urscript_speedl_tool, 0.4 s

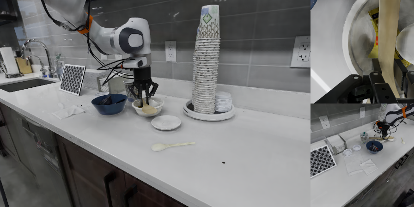R -64 274 755, 0 100 0, 96 0 30, 23. Camera 339, -2 35 94, 100 5 0

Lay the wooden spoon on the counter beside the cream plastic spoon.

speedl(in_tool([-0.086, 0.026, -0.092, 0.00, -0.01, 0.19]), a=5)
rq_move(255)
